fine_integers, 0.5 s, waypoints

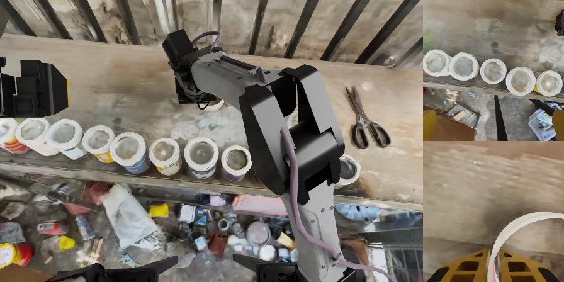R 477 21 16, 40 1 -92, 2 -100 0, 5. L 273 252 312, 45 -2 -89, 0 -100 2, 94. Camera 78 3 584, 41 -3 -91, -3 -100 2
47742,2070,1646,-30702,-349,-6462,515,27292,25190,31168,30327,64,7251,9400

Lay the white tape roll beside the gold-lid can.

47787,1840,1463,-30861,-147,-6491,0,27314,25192,31198,30322,62,7277,9400
